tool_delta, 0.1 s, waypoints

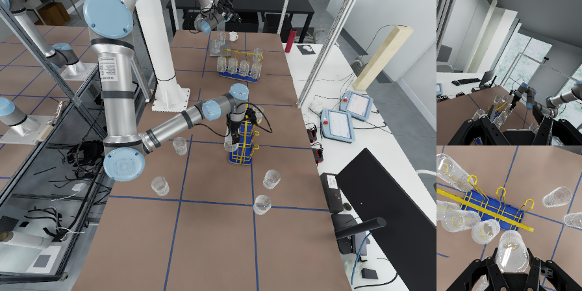R 84 788 596, 0 100 0, 23 0 -97, 71. L 89 436 1115, 31 16 -94, -80 -48 -35, 88. Camera 1004, 1 82 57, 100 -1 0

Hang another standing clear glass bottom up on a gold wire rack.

R500500537500500500470 L500500500501499499500
